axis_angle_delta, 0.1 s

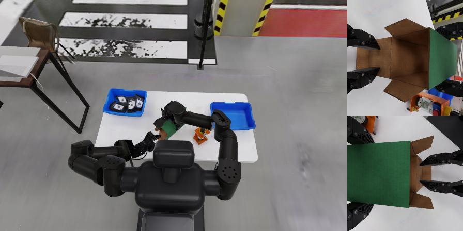R 469 15 117, 7 -6 -100, 69 73 0, 93. L 386 92 49, 59 -56 -58, -68 -73 0, 40. Camera -150 -28 1323, 50 3 -86, 5 -100 -1

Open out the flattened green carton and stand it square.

right position: 0.0 0.0 0.0; rotation: 0.25 0.04 0.97 0.1; gripper: 5.2
left position: 0.2 -0.1 0.1; rotation: -0.63 -0.77 0.10 0.3
